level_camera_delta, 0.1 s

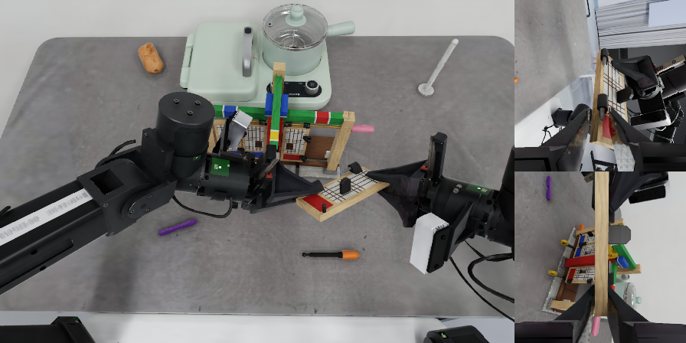R 166 434 231, -71 44 55, -14 -85 51, 10. L 65 428 207, 95 30 -3, 30 -95 -9, 17. Camera 702, 0 87 49, 100 0 0

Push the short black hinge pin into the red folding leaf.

R497506502502497496490 L492495501500500499507
